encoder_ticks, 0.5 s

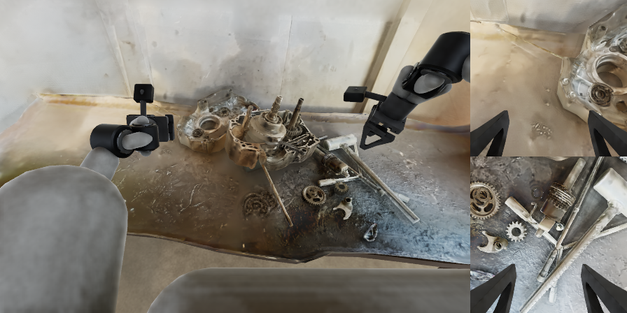R joints -60 63 -55 -104 23 56 -55, 509 -277 159, 10 16 -98, 83 -56 0, 58. L joints 1 39 4 -123 50 45 19, 599 282 133, 87 0 -50, 0 -100 0, 70. Torso joints 708. Base. Camera 62 58 550, 70 0 -72, 1 -100 0
1370,2768,1421,868,2311,2685,1424,58,2059,2496,2089,646,2613,2563,2268,70,708,0,0,2048

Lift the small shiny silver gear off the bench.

1399,2789,1437,830,2389,2706,1519,59,2059,2496,2089,646,2613,2563,2268,71,708,0,0,2048
